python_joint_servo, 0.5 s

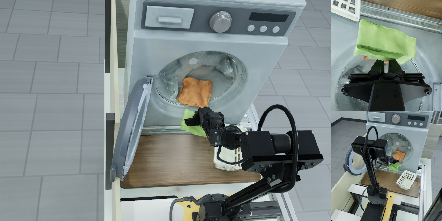R joints -1 -9 64 0 -20 -10, 279 -9 169, 82 -3 -57, -9 98 -19, 11. Camera -200 249 813, 59 -20 -78, -12 -98 16
arm.servo_j([-0.009, -0.165, 1.114, 0.008, -0.357, -0.183])
arm.gripper.move(0.011)

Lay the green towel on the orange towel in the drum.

arm.servo_j([-0.046, 0.027, 0.893, -0.007, -0.338, -0.174])
arm.gripper.move(0.000)
